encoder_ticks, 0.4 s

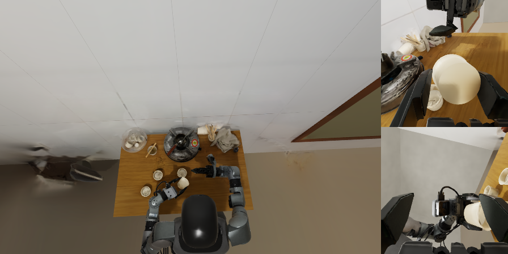R joints -48 -14 -3 29 44 77 72, 264 18 201, 2 98 18, 18 17 -97, 81. L joints 11 26 2 -18 -6 -12 -52, 211 81 132, 54 -81 -21, -84 -49 -24, 52. Camera 63 34 1166, 42 0 -91, -1 -100 -1
1498,1894,2018,2380,2553,2924,2873,81,2168,2349,2076,1848,1977,1909,1455,52

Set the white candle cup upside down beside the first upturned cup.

1489,1873,2027,2405,2545,2909,2898,82,2143,2402,2040,1690,2089,2240,1445,27
